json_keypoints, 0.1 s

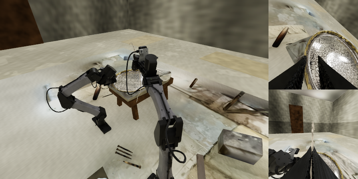R 231 167 561, 26 94 22, 96 -27 0, 2. L 189 371 328, 72 51 -47, 69 -61 39, 32. Camera -287 -409 847, 55 62 -56, 74 -67 0
{"right": {"points": [200.0, 54.4, 535.0, 220.9, 170.1, 561.2, 242.0, 164.3, 561.2]}, "left": {"points": [103.1, 309.8, 385.0, 207.4, 354.9, 338.4, 171.5, 386.9, 318.1]}}

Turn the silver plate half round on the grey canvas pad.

{"right": {"points": [200.0, 54.4, 535.0, 221.8, 169.9, 561.0, 241.1, 164.5, 561.0]}, "left": {"points": [97.4, 309.5, 387.7, 197.5, 368.1, 347.8, 159.9, 395.2, 326.0]}}
